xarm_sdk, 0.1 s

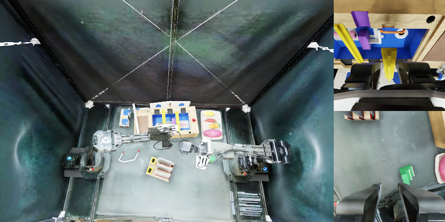R -4 -178 259, 1 -1 -100, 95 -30 1, 24. L 236 24 143, 58 7 -81, -11 99 1, 21. Camera -198 29 1249, 43 -2 -90, 2 -100 3
right.set_servo_cartesian([-3.5, -178.5, 259.5, 179.5, 0.3, 72.7])
right.set_gripper_position(314)
left.set_servo_cartesian([236.1, 24.3, 143.4, 179.2, 35.7, -174.1])
left.set_gripper_position(279)

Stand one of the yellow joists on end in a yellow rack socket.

right.set_servo_cartesian([-3.4, -178.6, 259.6, 179.4, 0.2, 72.7])
right.set_gripper_position(319)
left.set_servo_cartesian([219.3, 29.6, 193.7, 185.6, 28.4, -165.8])
left.set_gripper_position(5)
